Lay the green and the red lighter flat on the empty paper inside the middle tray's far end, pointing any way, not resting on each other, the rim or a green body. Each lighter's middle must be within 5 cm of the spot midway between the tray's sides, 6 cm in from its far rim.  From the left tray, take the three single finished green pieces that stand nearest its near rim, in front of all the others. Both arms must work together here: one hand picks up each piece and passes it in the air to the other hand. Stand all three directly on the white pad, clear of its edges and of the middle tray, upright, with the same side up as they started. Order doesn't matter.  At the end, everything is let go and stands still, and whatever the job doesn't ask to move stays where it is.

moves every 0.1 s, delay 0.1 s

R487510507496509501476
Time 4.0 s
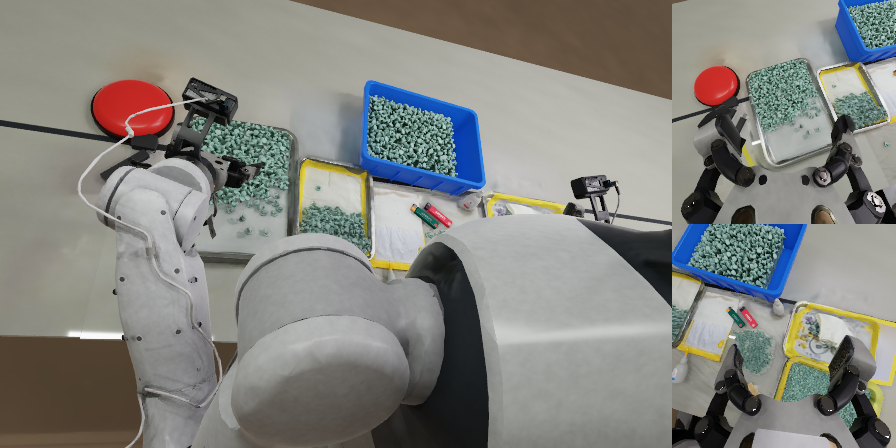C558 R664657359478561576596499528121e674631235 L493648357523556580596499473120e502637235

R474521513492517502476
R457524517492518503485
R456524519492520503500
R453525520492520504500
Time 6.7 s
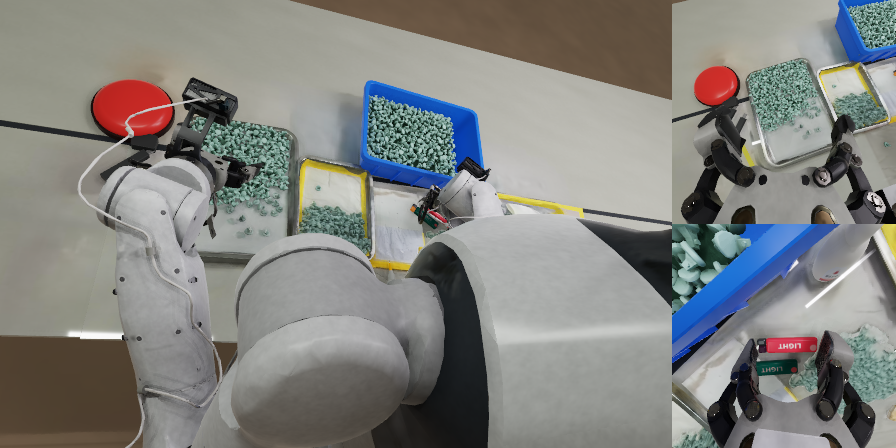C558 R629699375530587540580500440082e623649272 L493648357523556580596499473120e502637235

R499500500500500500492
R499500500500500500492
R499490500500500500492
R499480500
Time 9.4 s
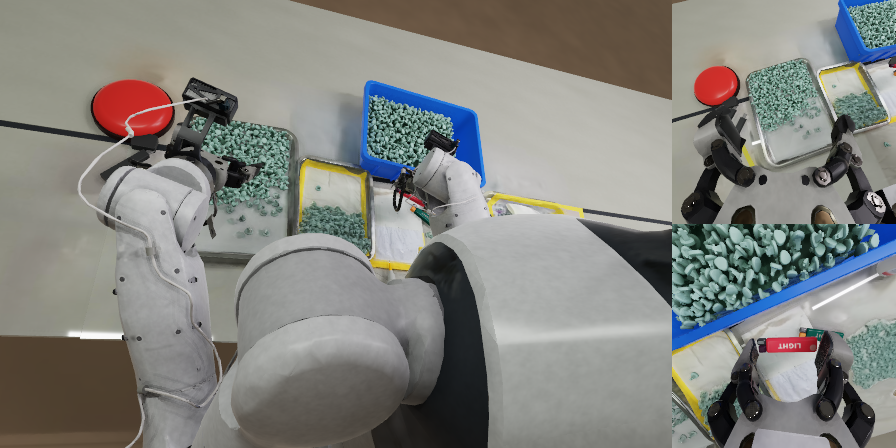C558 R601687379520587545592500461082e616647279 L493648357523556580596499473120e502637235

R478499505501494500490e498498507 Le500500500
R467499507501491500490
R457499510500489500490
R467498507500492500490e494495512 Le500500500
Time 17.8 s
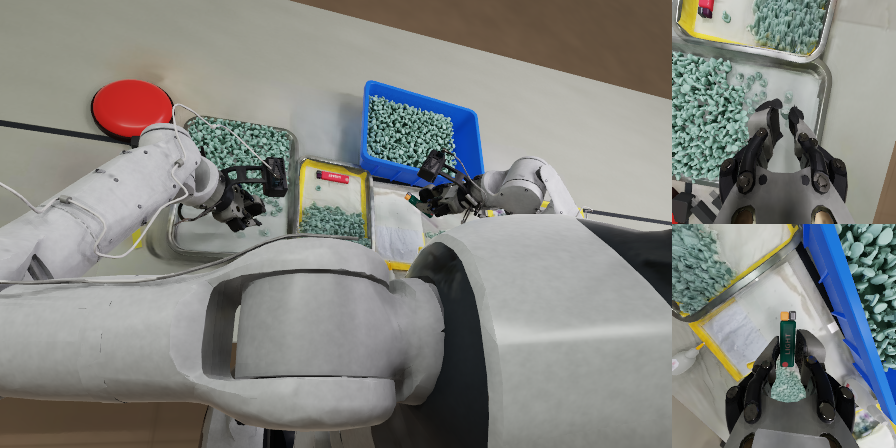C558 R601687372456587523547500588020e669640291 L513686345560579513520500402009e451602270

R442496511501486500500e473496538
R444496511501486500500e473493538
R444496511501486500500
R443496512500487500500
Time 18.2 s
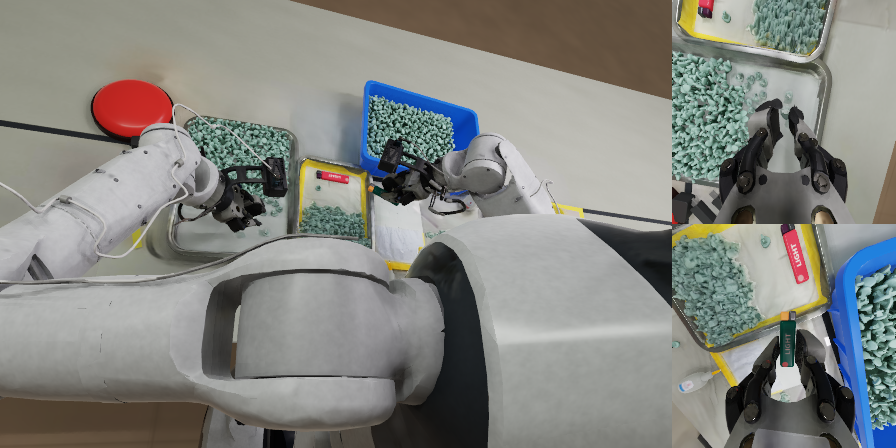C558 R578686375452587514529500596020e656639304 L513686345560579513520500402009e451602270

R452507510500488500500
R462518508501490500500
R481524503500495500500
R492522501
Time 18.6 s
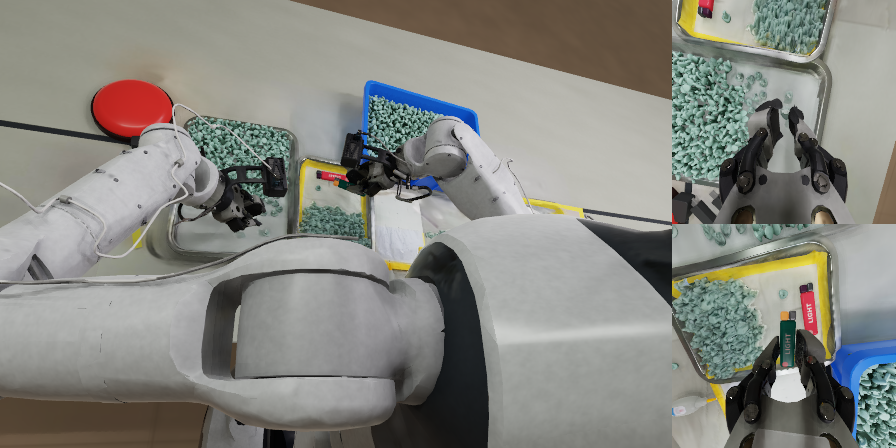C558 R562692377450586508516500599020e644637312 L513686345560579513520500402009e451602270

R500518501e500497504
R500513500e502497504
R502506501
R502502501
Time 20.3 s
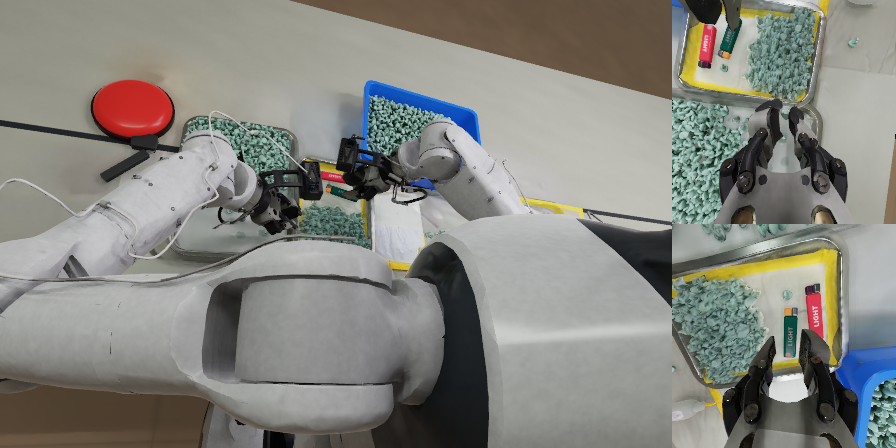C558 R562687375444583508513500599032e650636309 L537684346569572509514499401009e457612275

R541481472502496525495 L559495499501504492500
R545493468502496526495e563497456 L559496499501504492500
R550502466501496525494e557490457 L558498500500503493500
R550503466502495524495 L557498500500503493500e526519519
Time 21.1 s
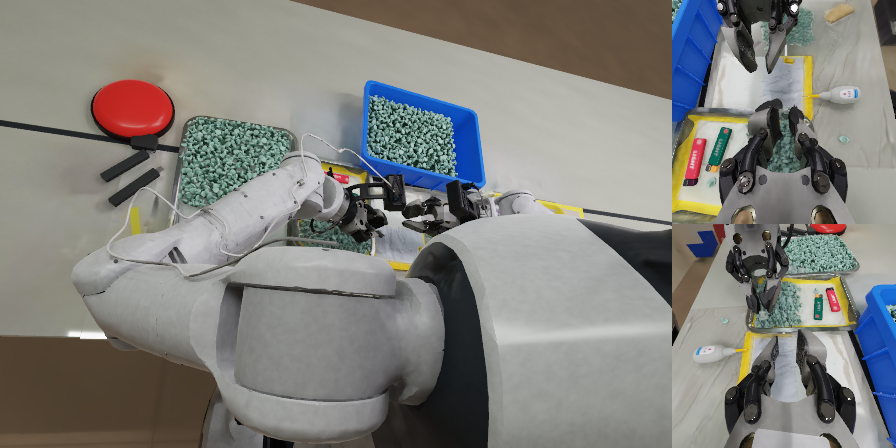C558 R594682354404529501501499600024e684631288 L584683347583556503504500400009e478630288

R526511472500496515500e508491503 L536501500500502497500
R516506483499497508500 L527501500
R505503496 L513500501e505499509
R498497502 L504499501e499496506
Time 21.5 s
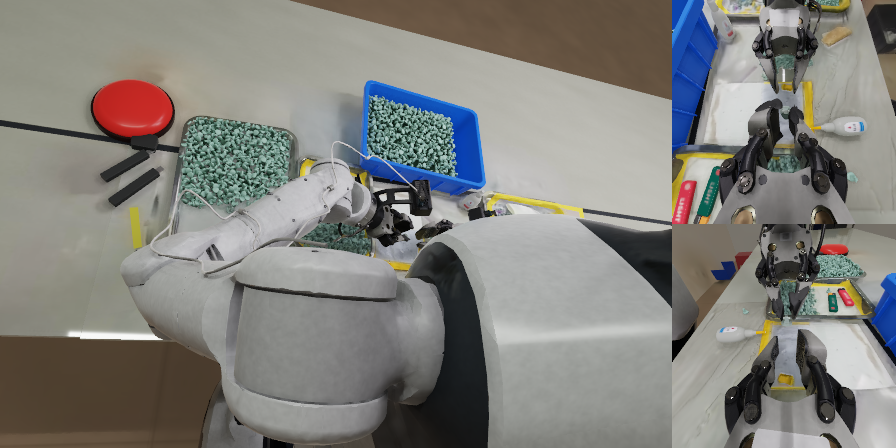C558 R602685347401516498498500600024e687628289 L596683347585553502502500400009e486633292

R498498501 L498501501
R498498500
R498497500
R498497500
R497498500
R498498500
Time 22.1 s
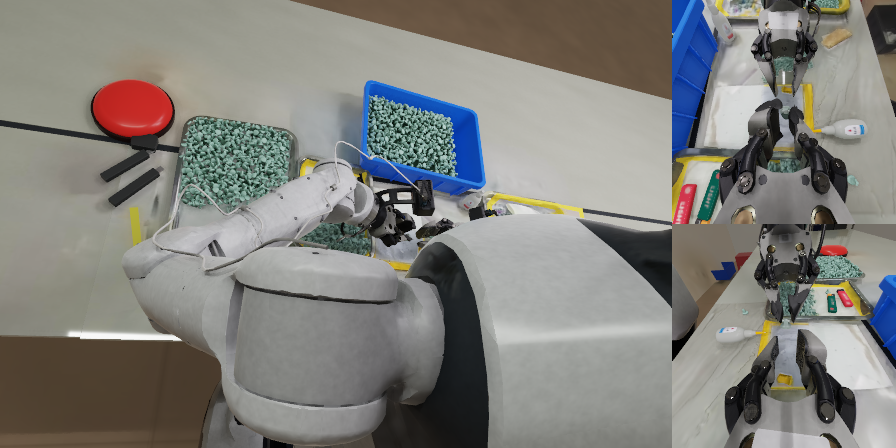C558 R602685347401516498498500600024e687629289 L596684347584553502502500400009e486633293

R498498501
R498498501
R498498500
R497498500
R497498500
R491499499
R484500499
R482499499500500501495
R485499499500500501495e499498508
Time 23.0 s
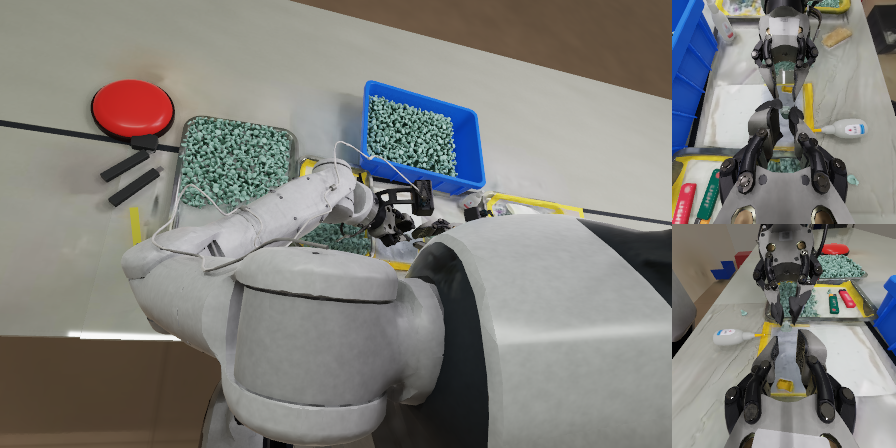C558 R598686347401517498498500600022e686629289 L596684347584554502502500400009e486633293

R492498500501500502494e501496508
R497499499501499500494
R499498501500500500494
R499498501500500501494
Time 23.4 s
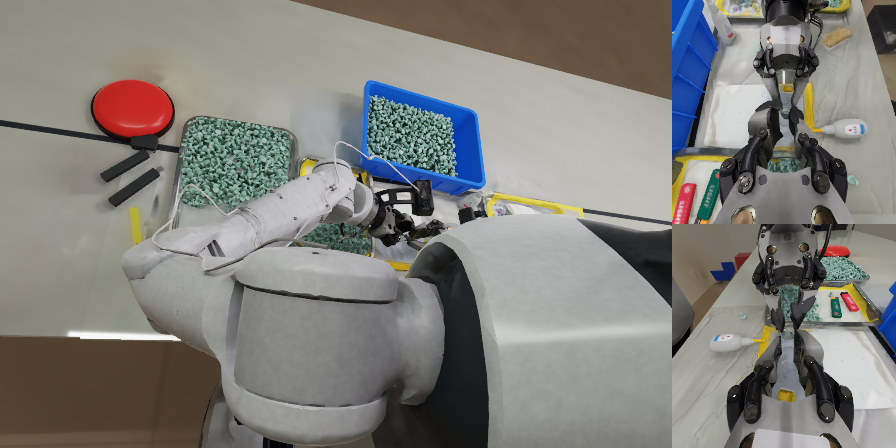C558 R596686347401516498498500600014e686629291 L596684347584553502502500400009e486633293

R499498501500500501495
R498498500500500500495
R498498500500500500495
R498498500500500501495
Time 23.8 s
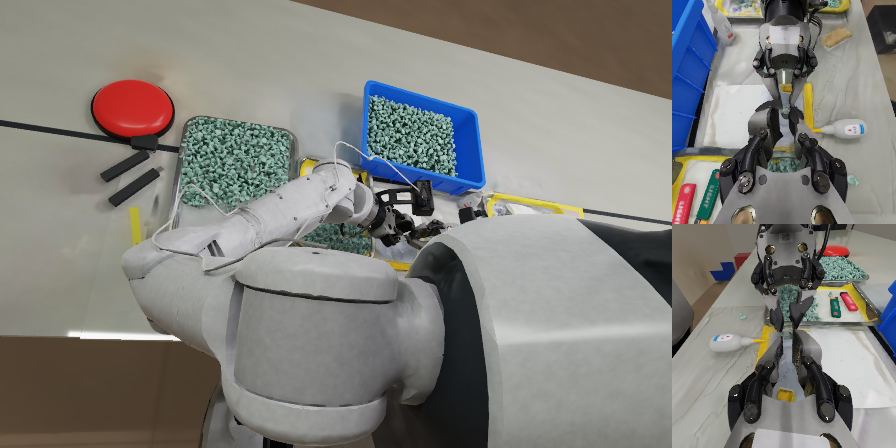C558 R596686347401516498498500600011e686629291 L596684347584554502502500400009e486633293

R498498500500500501507
R498498500
R498498500
R498498500
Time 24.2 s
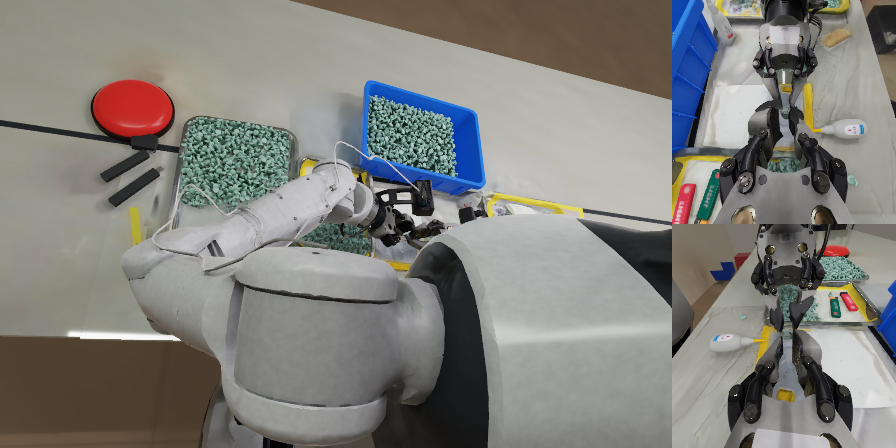C558 R596686347401516498498500600011e686629291 L596684347585553502502500400009e486633293

R498498500
R498498500
R499498500
R499498500
R499498500
R499498500
R499499500
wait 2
R499499500500500500509 L500500500500500499514
L500500500500500499514
R500502500501499500500 L487496500500500500509
R501506501502499499500e501495508 L476491499
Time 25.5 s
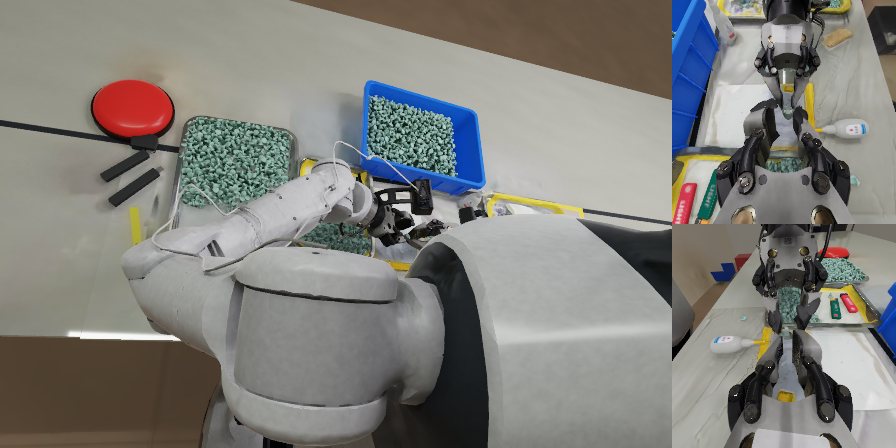C558 R596686346401515497497500600012e686628291 L594683347585553502502500400021e483631293

R501509501502500498500e501494510 L462490500500500503500
R503509500502500498500 L454491499500500505500e464476496
R504508501502500498500 L450495499501500506500e464473496
R503508501502500498500 L449499499501500507500
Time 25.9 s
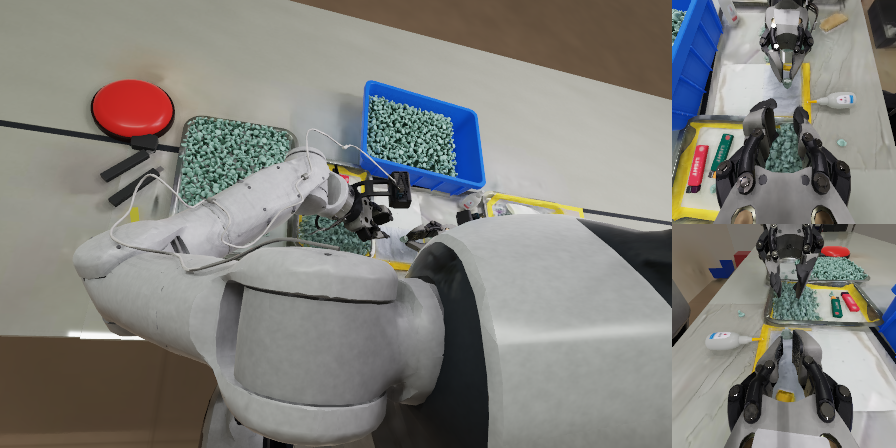C558 R596689347401517498497497600012e686628293 L576681347581559502503500400021e472624290

R501506501502500499500 L450501498500501507500
R501506501502499499500 L449501499500501507500
R501506501e500496508 L449502499500500507500
R501505501502500499500e501496508 L449502499500500507500
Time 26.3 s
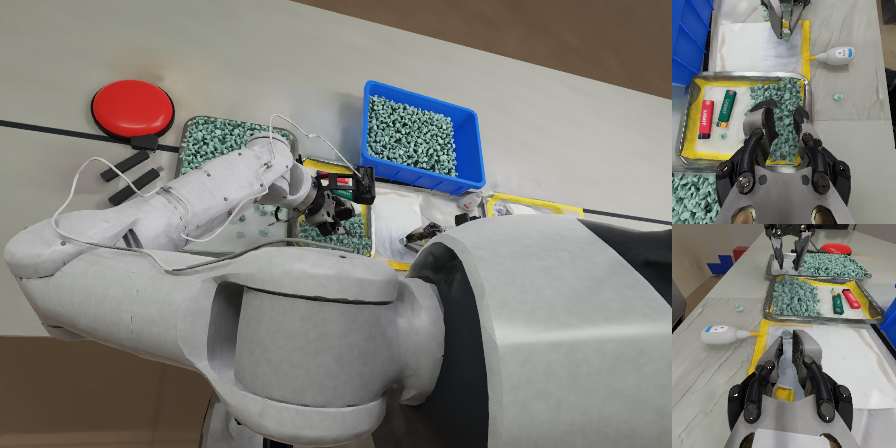C558 R596690347401517498497494600012e685628294 L554682346574567502503500400021e461614286

R502505500 L449504498500500507500
R503505501 L449505499500500507500e481472493
R503505501501500499500 L452510499500500507500e485475496
R501505501 L453515500500500508500
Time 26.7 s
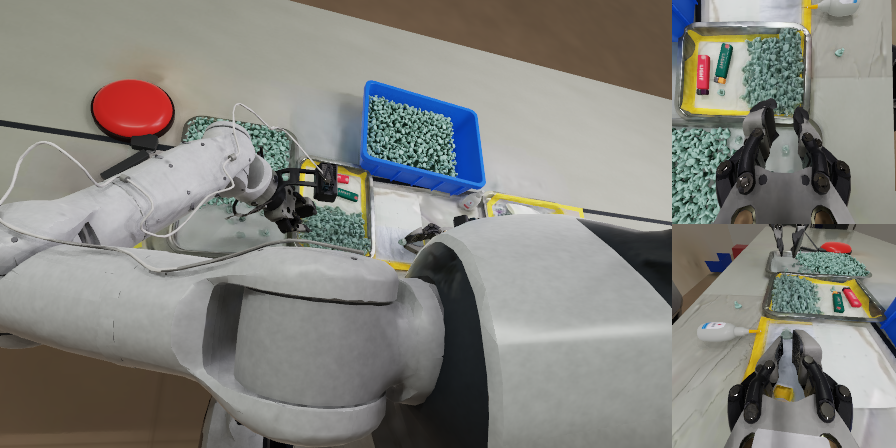C558 R596692347402518498496493600012e685627295 L533684346567574502503500400021e455606283

R501504501501500499500 L465518498500500506500
R501503501502500499500 L475519499500500504500
R501503501 L485517497
R501503500 L490514497
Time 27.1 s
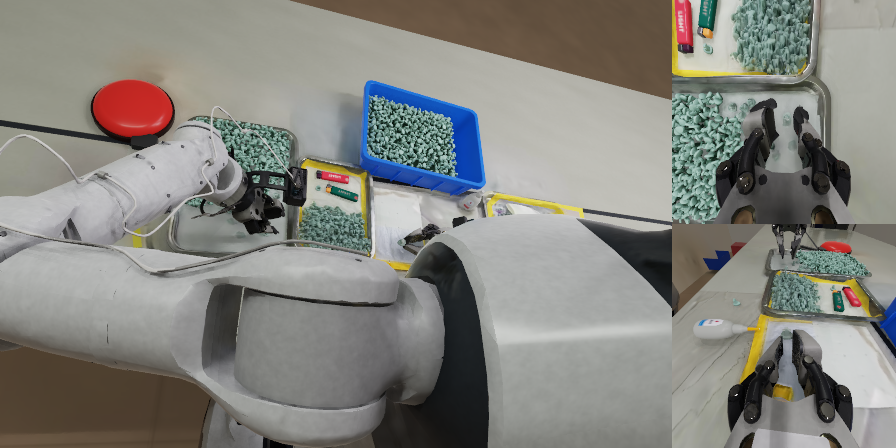C558 R596693347402518498496491600012e685627296 L521691346562579502503501400021e453603282

R501503500e501496505 L497508497e500496505
R501502500e501496505 L500503497e499495505
R502502501 L500499499
R503501502
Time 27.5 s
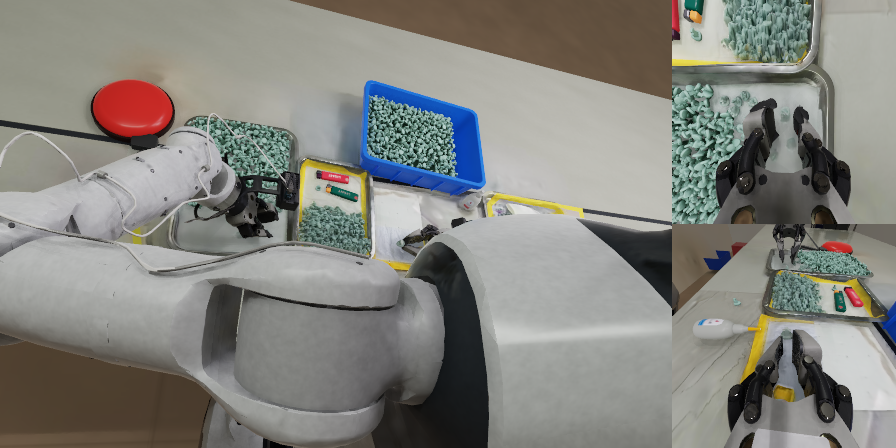C558 R596693346402518498496491600012e685627297 L520694345562579502502500400021e453602283

R502501501
R502501501
R502501501
R502501501
R502501501
R502501501
R502501501
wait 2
R501501500500500499514 L500504500
R501501500500500499512 L499509501
R506490500500500500507 L500511500500500501494
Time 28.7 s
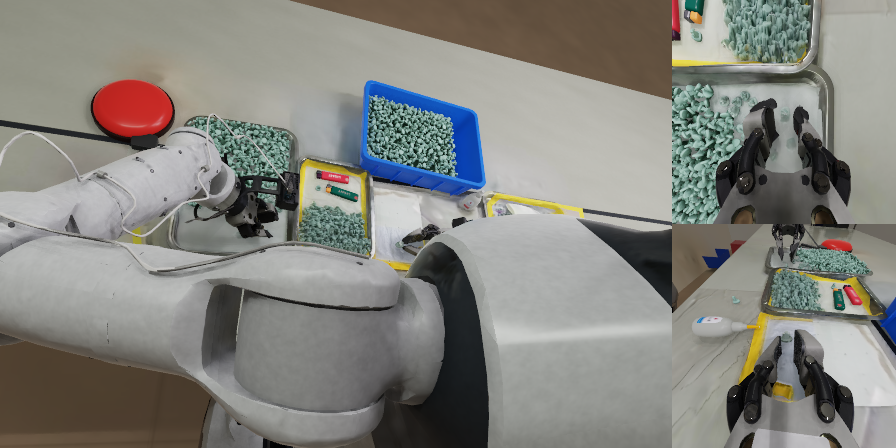C558 R597693347402519498496491600023e686626297 L520695345562578502502501400021e453602283

R511480500 L501510499499500501494
R509485502 L501507499499500500489e501499506
R503494502 L500504500500500500491e500497505
L499501500500500501493
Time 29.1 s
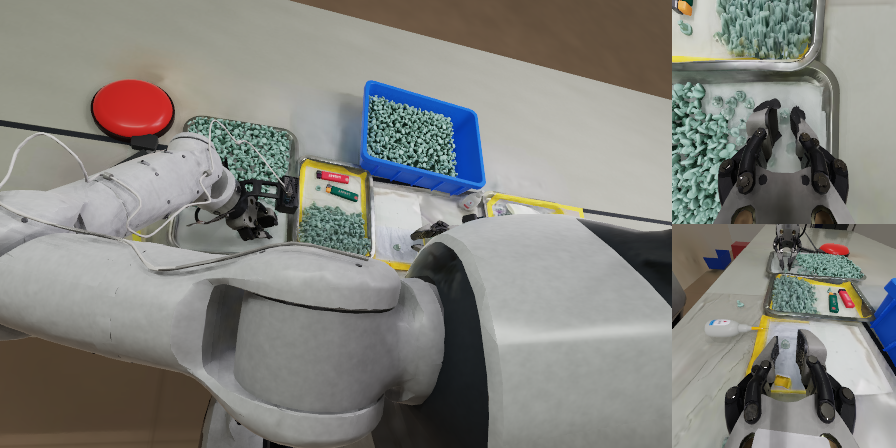C558 R600689347402519498496491600023e688623296 L521697345562578501502500400009e454603284

L498500500500500501495
L499500500500500500495
L499500500500500500495
L499492500500500500504
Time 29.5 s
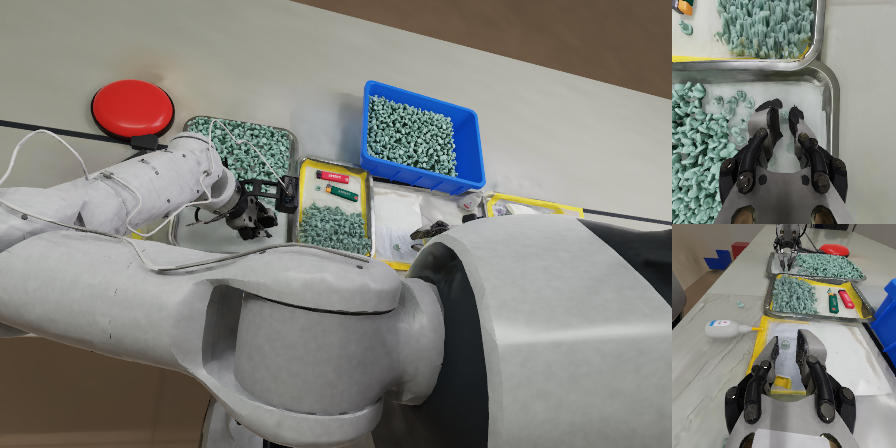C558 R600688347402519498496491600023e689623296 L521697345562579501503500400009e453602284

L499483500
L504473501
L508468501
L506479501
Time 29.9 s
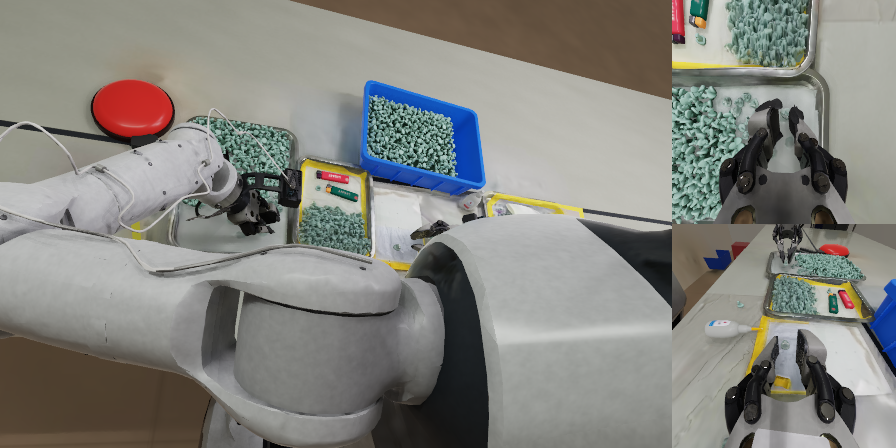C558 R600688347402519498496491600023e689623296 L522688345562579501503499400009e452599283

L501493502
hold
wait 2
R501496509497500501500 L516499502500500498507
R502491518493501502500 L534497503500500496500
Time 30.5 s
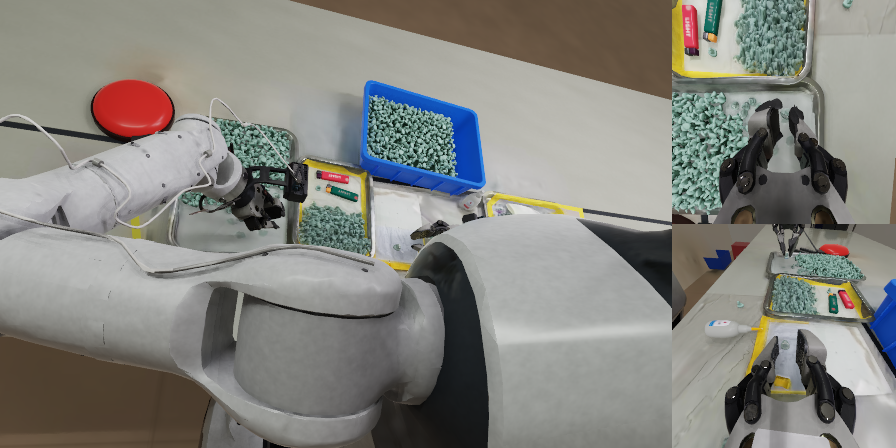C558 R600688347402519497496494600023e688623296 L524686345562578502503500400009e452599284

R502489520495502503500 L549494504500501494500
R501492516497501503500 L553494504500501493500
R500497508 L554495504500501493500
R499499503e500495508 L553496503500501493500
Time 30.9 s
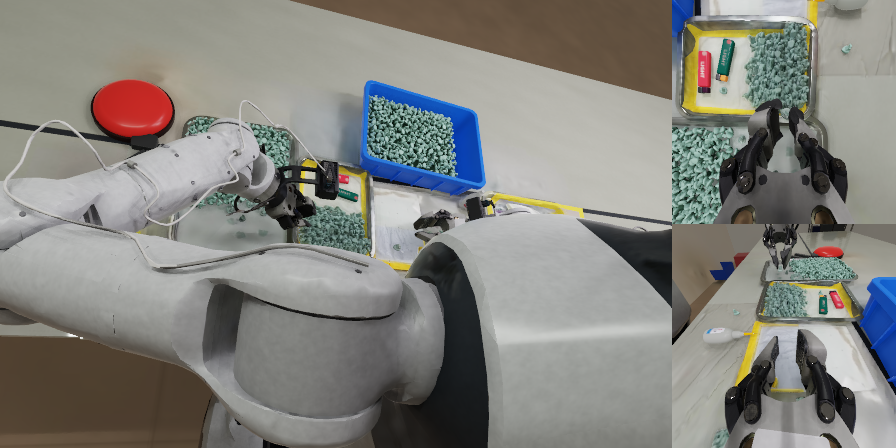C558 R601685354401515498498499600023e686623299 L544684348569573502503500400009e457606289

Re502493507 L553496504500500493500
L552498504500500493500
L553499503500500493500
L552500504500500494500
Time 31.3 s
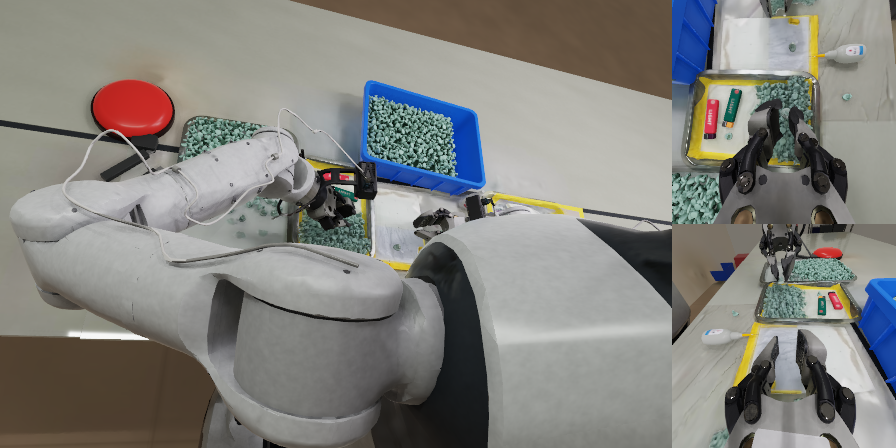C558 R601685354401515498497499600023e686622301 L565683351576565502503500400009e466615296

L553501504500501493500
L552501504500501493500
Re502494506 L546502503499500494500
Re502493506 L541502503500500495500
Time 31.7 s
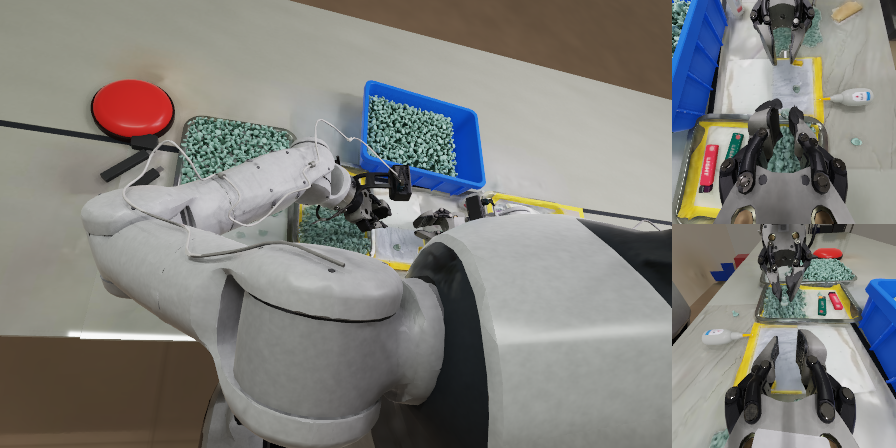C558 R600685354401514498498499600023e686622302 L586683353582558502503500400009e477622301

L531503503
L525502501
L513501501
L505500500
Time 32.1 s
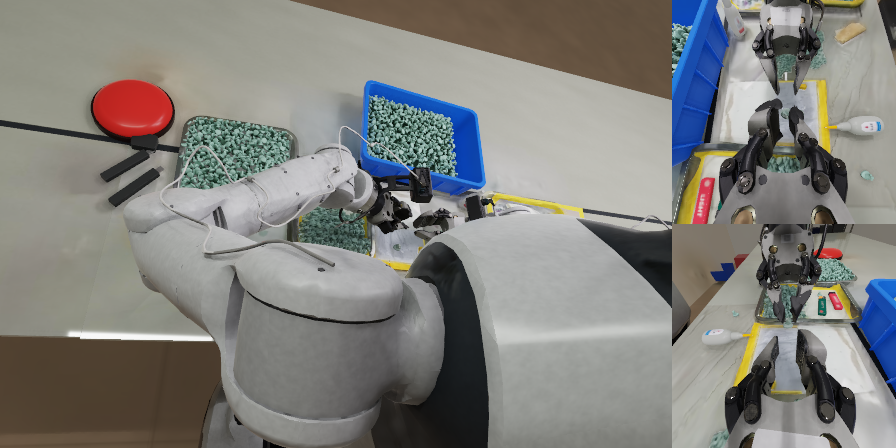C558 R600685354401515498497499600023e686621303 L596683354583556502502500400009e484625304

hold
hold
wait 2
R494501501
R488501501
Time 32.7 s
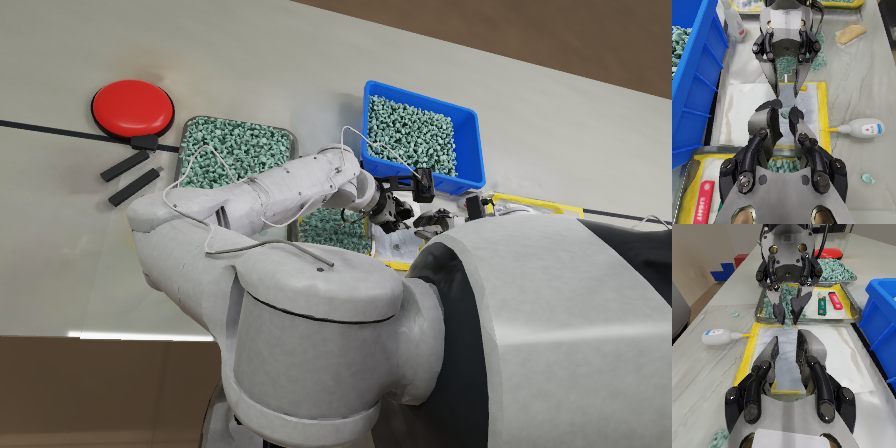C558 R600685354401515498498500600023e686621303 L596684355583556502503500400009e485626304

R485501500500500500495
R486501499500500500495
R492501498499500500494
R496500498499499500494
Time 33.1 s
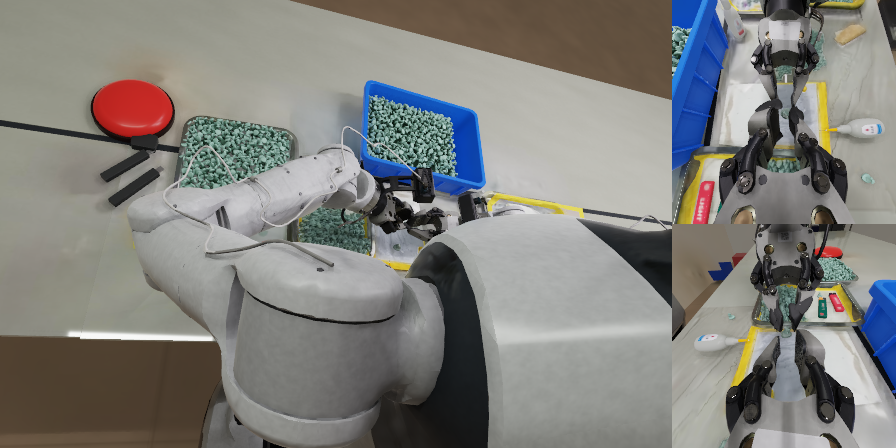C558 R596686354401516498498500600018e685622303 L596684354583556502502500400009e485626304

R498500499500499500494
R498500500500500500494
R498499500500500500495
R498499500500500500495
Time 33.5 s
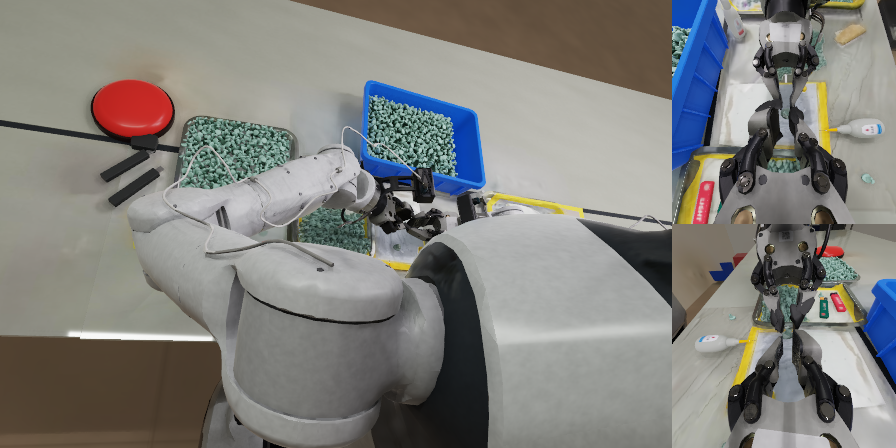C558 R596686354401516498498500600011e685622303 L596684355583556502503500400009e485626304

R498499500500500501495
R498499500500500501495
R498499499500500500507
R498499499
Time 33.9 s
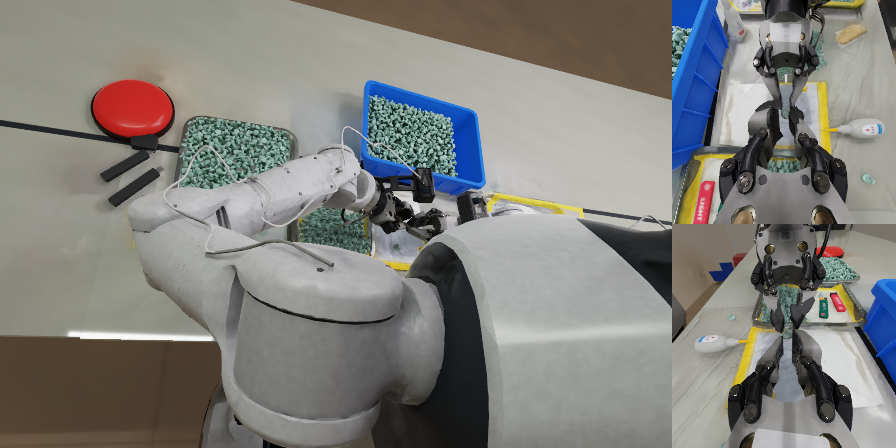C558 R596686354401516498498500600011e685622303 L596684355583556502503500400009e485626304

R498499499
R498499499
R498499499
R498499499
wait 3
R499499500500499501509 L499500499500500500514
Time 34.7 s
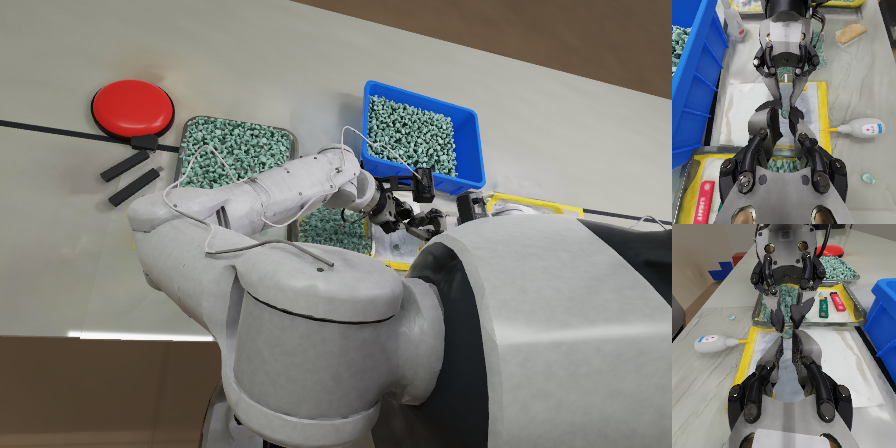C558 R596686354401517498498500600011e685622303 L596684355583556502502500400009e485625304

L499499500500500500514
R500502500501500500500 L487495500500500500509
R501505501 L475491500
R502507500502500499500 L463492502499491501500
